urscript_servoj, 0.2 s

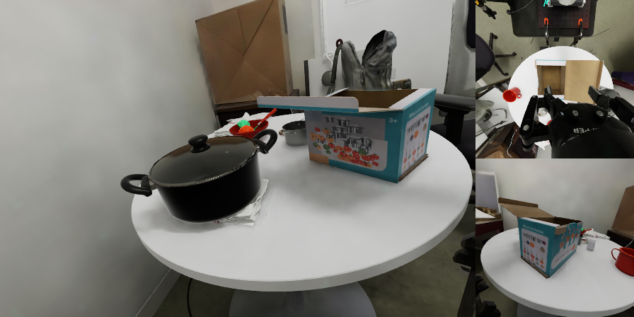R joints -1 -14 -5 -133 1 112 -5, 430 -38 365, -13 5 -99, 1 100 5, 90. Camera 193 471 313, 77 -49 -40, -60 -77 -21
servoj([-0.0233, -0.2499, -0.0807, -2.3253, 0.0119, 1.9524, -0.0861])
rq_move(0)

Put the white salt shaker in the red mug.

servoj([-0.0246, -0.2180, -0.0906, -2.3075, 0.0096, 1.9701, -0.1302])
rq_move(80)
